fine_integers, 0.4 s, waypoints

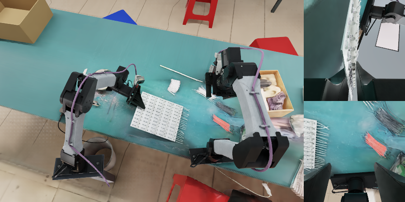R 221 -323 194, 33 -2 -94, -8 -100 0, 71. L 257 1 62, -41 -86 -30, -12 -28 95, 8. Camera -145 -23 902, 46 -2 -89, -7 -100 -1
22112,-32264,19416,30850,-1302,5203,7139,25743,98,6167,18470,-4067,-3125,840

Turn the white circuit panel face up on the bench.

22115,-32311,19422,30827,-1364,5192,7246,25356,1357,2458,19404,-4189,-3048,348
